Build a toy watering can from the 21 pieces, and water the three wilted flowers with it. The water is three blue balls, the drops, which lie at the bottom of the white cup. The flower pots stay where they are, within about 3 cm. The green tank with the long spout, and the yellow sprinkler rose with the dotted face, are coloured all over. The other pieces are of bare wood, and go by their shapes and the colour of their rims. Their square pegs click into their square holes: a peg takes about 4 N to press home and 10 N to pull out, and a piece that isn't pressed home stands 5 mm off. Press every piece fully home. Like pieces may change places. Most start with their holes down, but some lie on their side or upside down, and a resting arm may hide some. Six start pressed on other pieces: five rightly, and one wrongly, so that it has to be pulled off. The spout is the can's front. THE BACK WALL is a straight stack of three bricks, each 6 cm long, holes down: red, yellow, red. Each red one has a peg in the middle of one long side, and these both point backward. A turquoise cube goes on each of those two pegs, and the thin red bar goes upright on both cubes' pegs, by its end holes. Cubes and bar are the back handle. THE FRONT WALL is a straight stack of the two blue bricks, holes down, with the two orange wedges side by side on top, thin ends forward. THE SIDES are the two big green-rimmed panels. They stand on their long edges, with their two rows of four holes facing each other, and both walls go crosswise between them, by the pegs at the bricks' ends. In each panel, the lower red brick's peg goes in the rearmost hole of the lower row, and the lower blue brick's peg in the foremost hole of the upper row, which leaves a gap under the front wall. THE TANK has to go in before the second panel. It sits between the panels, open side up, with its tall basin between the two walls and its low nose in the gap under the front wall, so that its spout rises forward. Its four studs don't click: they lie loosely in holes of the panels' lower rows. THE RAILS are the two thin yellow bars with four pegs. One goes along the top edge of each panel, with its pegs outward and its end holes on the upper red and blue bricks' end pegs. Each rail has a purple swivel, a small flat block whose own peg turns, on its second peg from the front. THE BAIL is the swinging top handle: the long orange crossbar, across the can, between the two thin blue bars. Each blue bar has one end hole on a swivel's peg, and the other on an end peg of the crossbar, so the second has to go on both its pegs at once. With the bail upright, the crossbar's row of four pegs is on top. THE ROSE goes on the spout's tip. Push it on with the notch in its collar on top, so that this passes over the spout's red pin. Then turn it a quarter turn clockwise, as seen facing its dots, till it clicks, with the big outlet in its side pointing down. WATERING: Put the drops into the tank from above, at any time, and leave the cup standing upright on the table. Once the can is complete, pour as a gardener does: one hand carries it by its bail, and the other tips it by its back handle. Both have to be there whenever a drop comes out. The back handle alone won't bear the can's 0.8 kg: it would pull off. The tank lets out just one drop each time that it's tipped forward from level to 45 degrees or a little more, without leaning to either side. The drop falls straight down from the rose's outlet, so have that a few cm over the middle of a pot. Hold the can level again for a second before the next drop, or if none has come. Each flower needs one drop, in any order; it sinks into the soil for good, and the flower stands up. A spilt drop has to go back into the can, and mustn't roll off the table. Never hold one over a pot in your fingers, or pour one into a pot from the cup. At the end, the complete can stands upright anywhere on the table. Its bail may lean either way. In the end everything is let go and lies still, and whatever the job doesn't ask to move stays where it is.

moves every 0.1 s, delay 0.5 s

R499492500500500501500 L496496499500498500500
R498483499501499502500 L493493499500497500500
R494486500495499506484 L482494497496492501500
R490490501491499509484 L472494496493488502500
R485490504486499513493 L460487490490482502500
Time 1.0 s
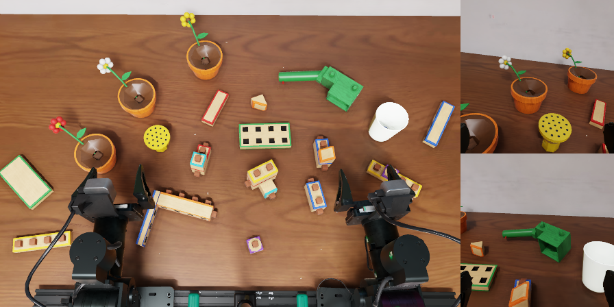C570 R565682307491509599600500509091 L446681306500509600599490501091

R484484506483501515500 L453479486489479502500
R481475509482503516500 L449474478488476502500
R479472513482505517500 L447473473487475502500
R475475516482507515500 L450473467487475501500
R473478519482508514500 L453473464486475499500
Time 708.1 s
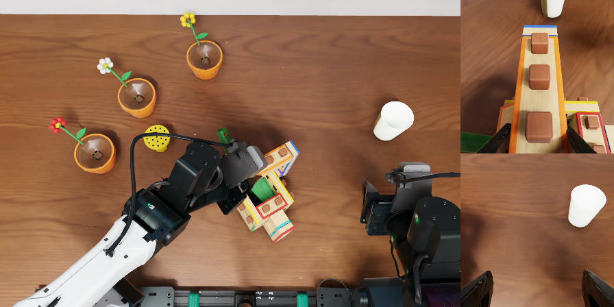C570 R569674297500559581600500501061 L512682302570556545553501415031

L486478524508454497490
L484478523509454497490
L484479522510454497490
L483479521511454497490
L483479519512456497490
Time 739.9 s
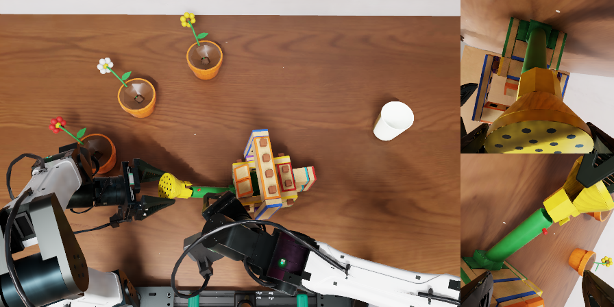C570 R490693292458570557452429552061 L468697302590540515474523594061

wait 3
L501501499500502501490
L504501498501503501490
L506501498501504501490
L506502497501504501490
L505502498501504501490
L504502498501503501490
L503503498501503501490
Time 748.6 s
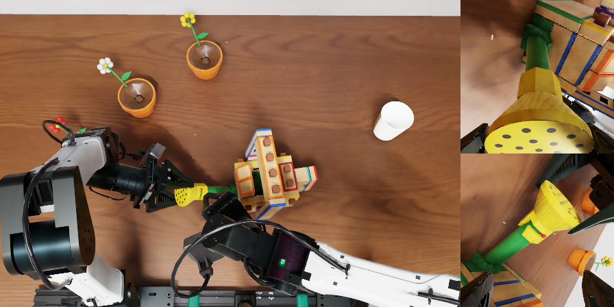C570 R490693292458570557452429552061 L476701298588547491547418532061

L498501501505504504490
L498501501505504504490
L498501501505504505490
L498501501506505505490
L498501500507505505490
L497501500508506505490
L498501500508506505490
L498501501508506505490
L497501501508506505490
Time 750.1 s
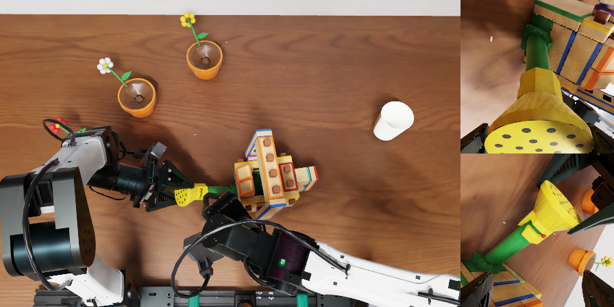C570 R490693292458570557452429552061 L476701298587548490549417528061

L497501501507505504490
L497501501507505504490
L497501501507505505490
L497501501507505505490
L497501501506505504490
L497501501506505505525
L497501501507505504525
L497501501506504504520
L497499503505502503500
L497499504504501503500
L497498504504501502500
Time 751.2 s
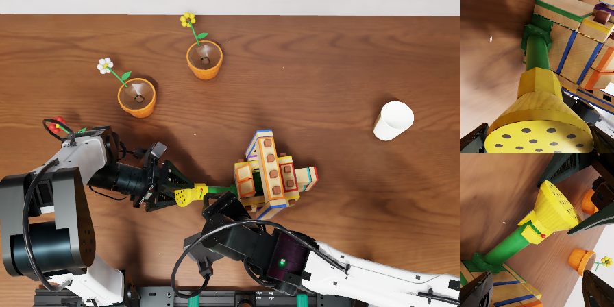C570 R490693292458570557452429552061 L476701298587548490549417527063

R499496501 L495498504504500502500
R498492501 L494497504503500502500
R496478501 L491497504502500502500
R492463503 L489496504
R492444507501501505500 L484493507503501502500
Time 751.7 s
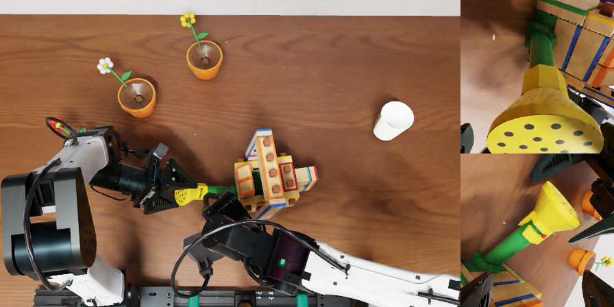C570 R490693292458570557452429552061 L477702297586550488551418524085

R496434509501503506500 L481491509503501503500
R510434515500508509500 L480489509504503505500
R520436523499514512500 L480488508505505508500
R537451532497522515500 L484487506504509514500
R546462536495527518500 L488487504503512520500
R557473537494531519500 L493484502504514527500
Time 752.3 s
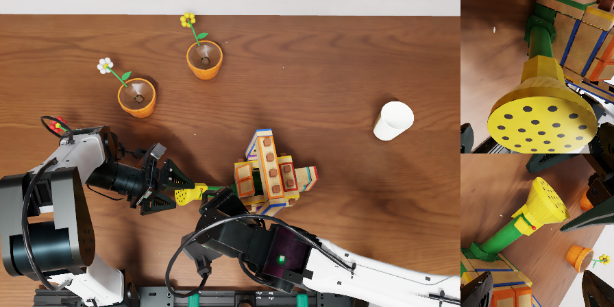C570 R491686292461573556448433553061 L475700297586550487552418526085

R561478535494534521500 L497480501505515533500
R566483529494535523500 L497474503509511537500
R570489523494536523500 L496471505511508540500
R573495515494537523500 L496464506516502540490
R572497510495538524500 L495459509520498539490
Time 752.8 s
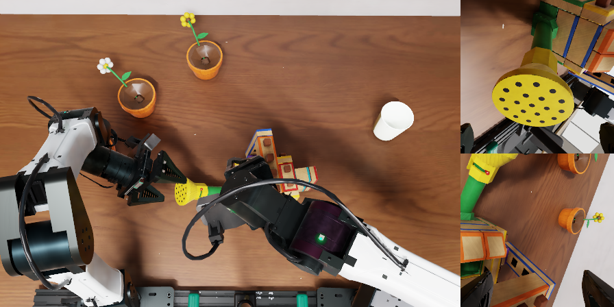C570 R507668305470571564476430567061 L471695298575562477566427517085

R573498502497539525500 L494453509525493536495
R573499497499540525500 L494448511529490534500
R572500489501541526500 L496450512532486530500
R571500484503542527500 L498454515534483528500
R568502477505543527500 L504466519534481526500
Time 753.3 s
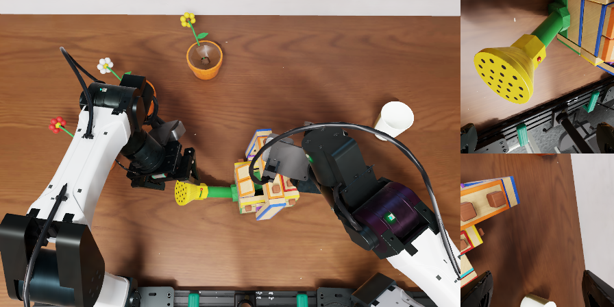C570 R536663316486568572526432569061 L477684298541588476590457494078

R565502472507543527500 L510475523535480525500
R559504466510543527500 L521486525538480523500
R555505463512543527500 L531494527540481521500
R547508460514542525500 L542494523545484515500
R541510459515541524500 L548490519549487508500
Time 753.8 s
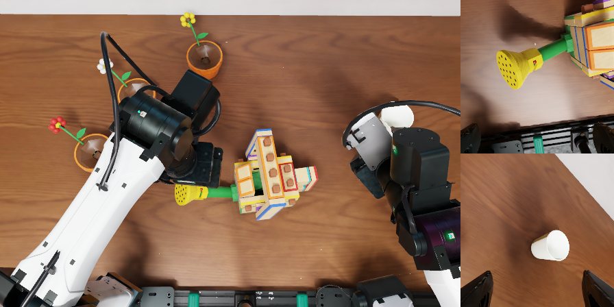C570 R570663313510565575577447535061 L484668298507599509599494486076

R530514462515535521500 L549484512549491501500
R524518467514531518500 L548482507547493496500
R513520477511522514500 L538482506541495492500
R508520484509516510500 L532483506536497490500
R504514492507509506500 L518484508527497492500
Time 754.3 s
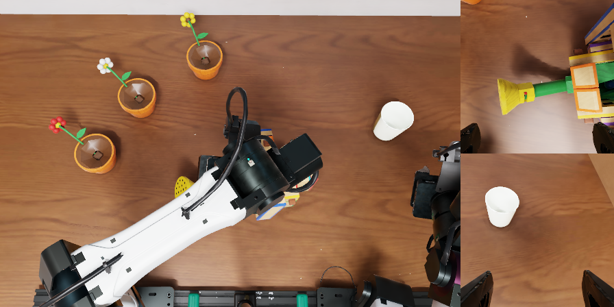C570 R596664296538560570592473472061 L501671299479587545597525497076

R502509496505505504500 L508490510520497495500
R501504499503502502500 L501494510514497497500
L498495509511498499500
L497495508509498500500
L497494508508498501500
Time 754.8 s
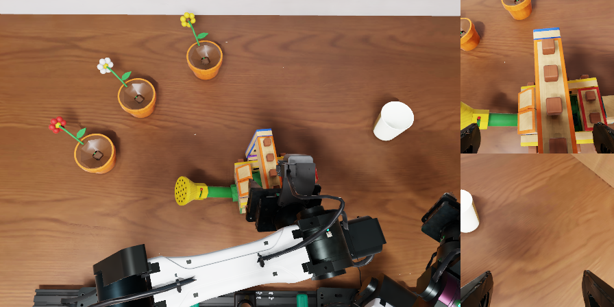C570 R605672284552559561579495438061 L520672296481561577597521507076

L497494507507498500500
L497494507507499500500
L497494507507499501500
L497494507507499501500
L497493507507499501500
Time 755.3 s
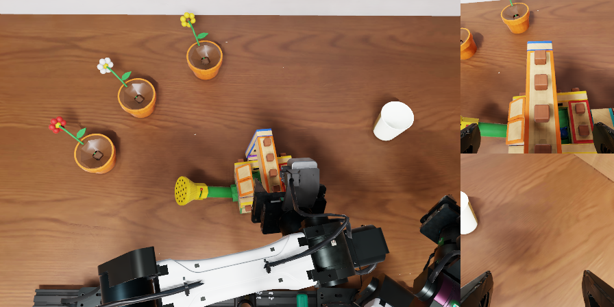C570 R605674284552559561577498436061 L522672297482554582598517510076

L497493507507499501500
L497493506506499501500
L497493506506499501500
L498494506506499500500
L498495505505499500500
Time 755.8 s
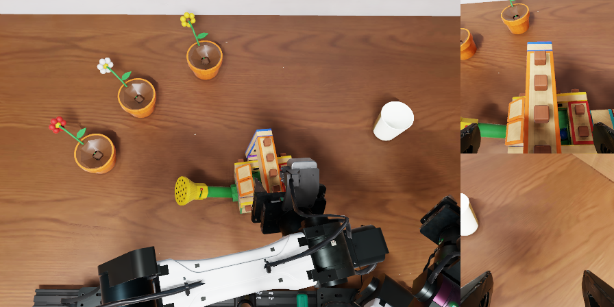C570 R605674284552558562577499436061 L522672297482554582598517511076

L497496505505499501500
L497496505505499500500
L498496505505499500500
L498495505504499500500
L498494505504499500500
L498494505504499500500
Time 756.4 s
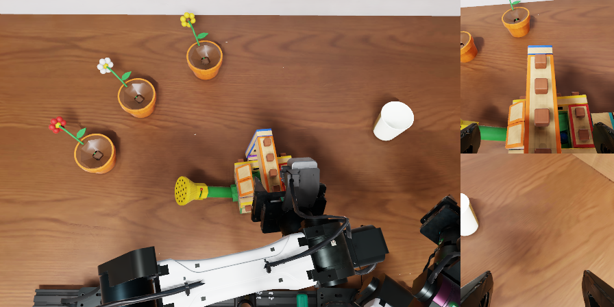C570 R605674284552558562577499436061 L522671297482553583598517511076

L498494505504499500500
L498494505504499500500
L498495504504499500500
L499496503503499500500
L499498501
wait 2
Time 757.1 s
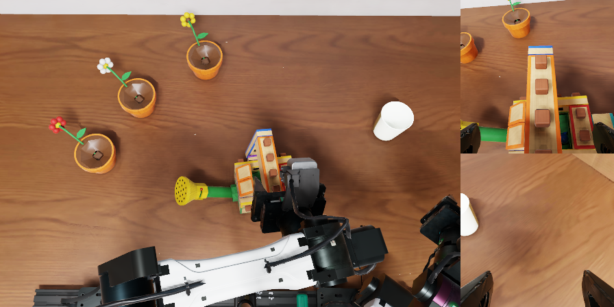C570 R605674284552558562577499436061 L522671297482552584598517511076

hold
L500501502
L501503502
L500509503
L500514504501501500500
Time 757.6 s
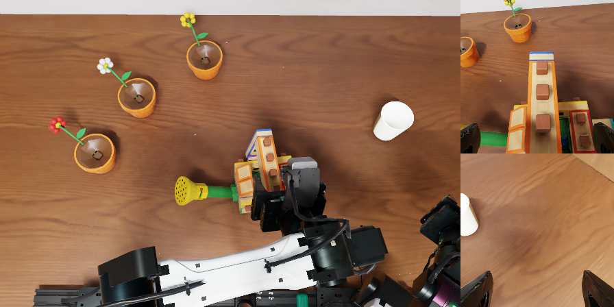C570 R605674284552558562577499436061 L522670298481550585598517512076

L497520506
L494520507
L492517509500501503500
L492515509500501503500
L492511507499501504500
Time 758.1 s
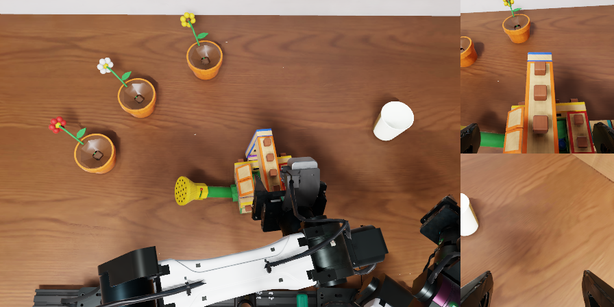C570 R605674284552558562577499436061 L523672298483549585598514512076

L492507506499500503500
L494505505
L494505504
L495503503
L496501503
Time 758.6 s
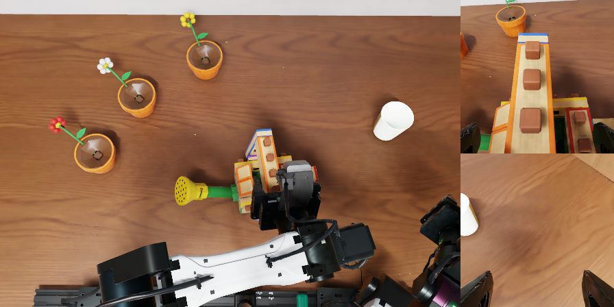C570 R605674284552558562577499436061 L522681301483549586598514512076

L496500503
L496499503
L496499502
L497499502
L497499502
